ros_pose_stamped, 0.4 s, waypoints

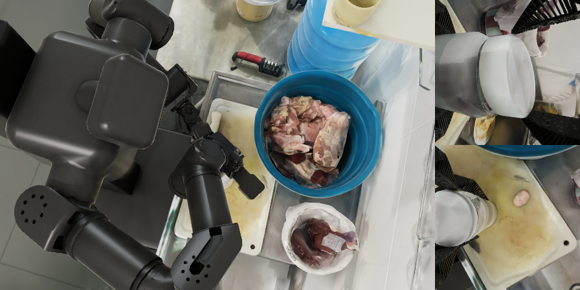R 256 -1 202, 0 0 -100, -52 -85 0, 76. L 275 -14 105, 65 -68 -34, -72 -70 0, 79. Camera 300 -208 1314, -6 25 -97, 97 25 0
right_pose: {position: {x: 0.2562, y: -0.0010, z: 0.2023}, orientation: {x: 0.963, y: -0.270, z: 0.002, w: 0.001}}
right_gripper: {position: 0.0762}
left_pose: {position: {x: 0.2748, y: -0.0145, z: 0.1055}, orientation: {x: 0.754, y: -0.319, z: 0.527, w: 0.225}}
left_gripper: {position: 0.0787}

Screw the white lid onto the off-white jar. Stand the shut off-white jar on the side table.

right_pose: {position: {x: 0.2559, y: 0.0010, z: 0.1955}, orientation: {x: 0.963, y: -0.268, z: 0.001, w: -0.001}}
right_gripper: {position: 0.0565}
left_pose: {position: {x: 0.2748, y: -0.0145, z: 0.1055}, orientation: {x: 0.754, y: -0.319, z: 0.528, w: 0.225}}
left_gripper: {position: 0.0570}
